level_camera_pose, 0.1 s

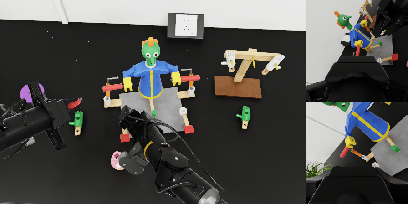R -40 632 304, -39 44 80, 62 78 -13, 70. L -189 565 307, 62 43 65, 32 62 -72, 13. Camera 824, 1 87 49, 100 -1 0
R490658326461544580562578487070 L453641327562543565532562428013

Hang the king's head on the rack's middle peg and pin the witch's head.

R485662321452546574549585479070 L453641327562543565532562429000
